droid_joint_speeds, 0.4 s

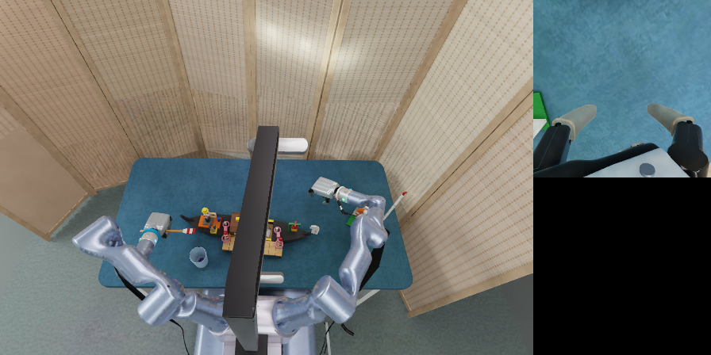R joints 58 -77 -12 -28 -123 63 57, 513 -279 138, 0 1 -100, 59 81 0, 51, tips 3 64 133, 5 135 140, -7 87 84, -25 86 81, -44 91 80. L joints -51 -49 28 -120 49 74 15, 334 379 140, 0 -10 -100, 100 -2 0, 10, tips -1 76 134, 1 112 140, 11 83 87, 29 83 82, 48 89 80. Camera -164 -31 1333, 55 0 -83, 2 -100 2

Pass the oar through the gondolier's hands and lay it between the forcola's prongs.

[0.00, 0.00, 0.00, 0.00, 0.00, 0.00, 0.00, 0.44, 0.000, 0.000, 0.000, 0.000, 0.000, 0.000, 0.000, 0.000, 0.000, 0.000, 0.000, 0.000, 0.000, 0.000, 0.000, 0.06, 0.16, 0.05, 0.20, 0.89, -0.18, -0.25, 1.00, 0.000, 0.000, 0.000, 0.000, 0.000, 0.000, 0.000, 0.000, 0.000, 0.000, 0.000, 0.000, 0.000, 0.000, 0.000]
